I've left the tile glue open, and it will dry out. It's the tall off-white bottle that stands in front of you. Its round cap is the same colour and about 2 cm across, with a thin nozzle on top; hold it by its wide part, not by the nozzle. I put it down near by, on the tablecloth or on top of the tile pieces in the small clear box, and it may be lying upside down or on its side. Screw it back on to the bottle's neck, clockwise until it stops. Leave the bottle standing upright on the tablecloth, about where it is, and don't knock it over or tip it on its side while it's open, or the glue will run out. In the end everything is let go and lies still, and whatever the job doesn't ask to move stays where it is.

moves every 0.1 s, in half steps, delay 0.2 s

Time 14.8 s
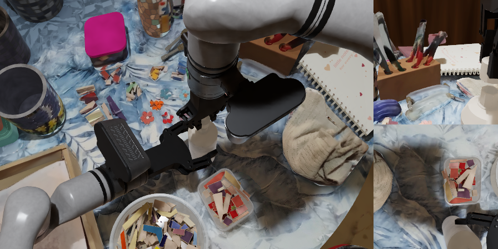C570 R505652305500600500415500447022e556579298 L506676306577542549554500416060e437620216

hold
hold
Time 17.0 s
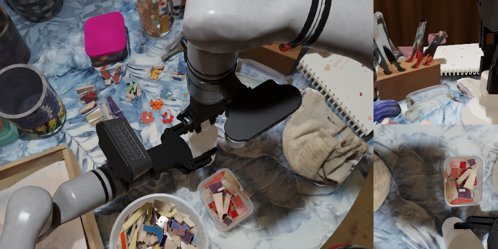C570 R505655305500600500415500447022e556581298 L507676306577542549554500416052e438620217

R498510499
R498512499
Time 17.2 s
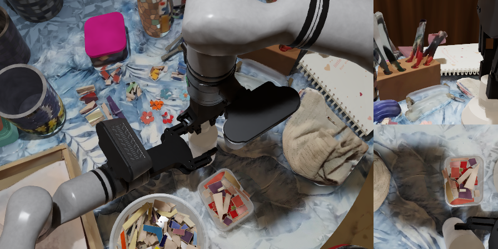C570 R505656305500600500415500447022e556582298 L507676306577542549554500416052e438620217

R498508499
R500500500
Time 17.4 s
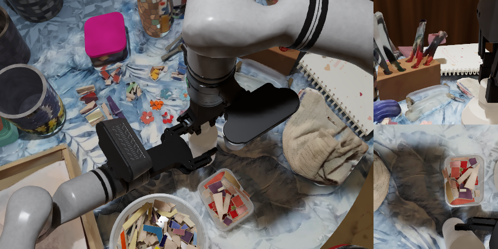C570 R505657305500600500415500447022e557583298 L507676306577542549554500416052e438620217

hold
R500498500
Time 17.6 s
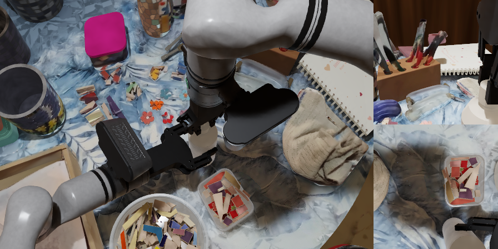C570 R505658305500600500415500447022e557583298 L507676306577542549554500416052e438620217

R500496500
hold
R500498500500526500490
R500500500500550500490
R500504500500556500490
R500508500500556500490
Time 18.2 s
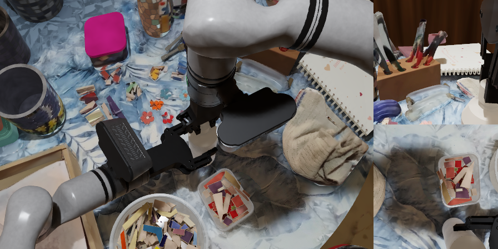C570 R505657305500600500409500459022e557583298 L507676306577542549554500416052e438620217

R500508500500558500490
R500504500500558500490
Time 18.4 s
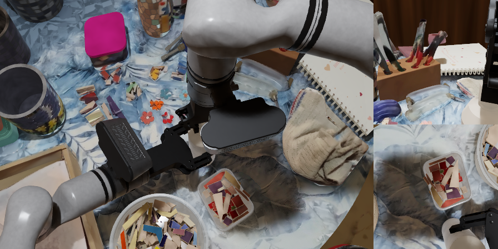C570 R505658305500600500402500479022e556584298 L507676306577542549554500416052e438620217

R500498500500558500490
R500496500500558500490
